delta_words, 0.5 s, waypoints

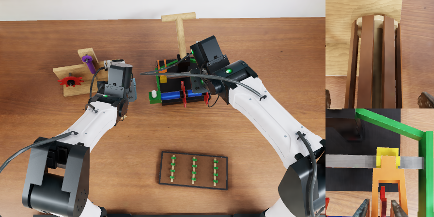R 110 717 384, -4 87 49, 99 -2 13, 15. L -166 801 403, -18 75 63, 98 11 15, 69. Camera 881, -2 93 37, 100 2 0

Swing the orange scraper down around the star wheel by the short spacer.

R right 2 up 30 away 24 tipaway 3 cw 1 tipleft 2 close 1 L right 10 up 40 near 40 tipaway 0 open 1
